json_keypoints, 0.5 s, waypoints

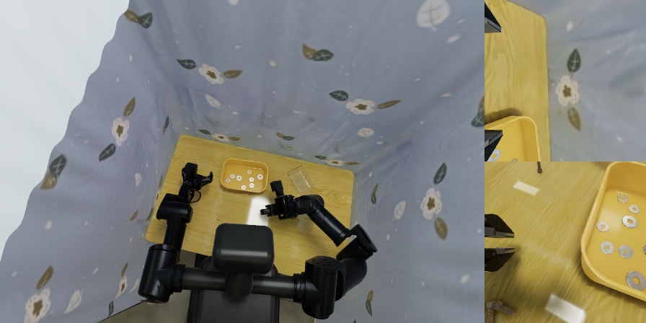R 292 -104 58, -1 47 -88, 29 -85 -45, 13. L 458 219 161, 80 -15 -58, -18 -98 1, 107. Camera 64 6 1420, 34 1 -94, 8 -100 2
{"right": {"points": [293.5, -160.1, 164.1, 287.6, -90.0, 65.4, 297.2, -118.3, 50.4]}, "left": {"points": [361.4, 237.6, 230.5, 445.9, 157.0, 161.6, 469.3, 281.4, 160.9]}}

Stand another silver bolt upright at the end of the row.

{"right": {"points": [335.1, -183.8, 161.5, 321.8, -151.2, 45.4, 317.0, -185.6, 41.6]}}
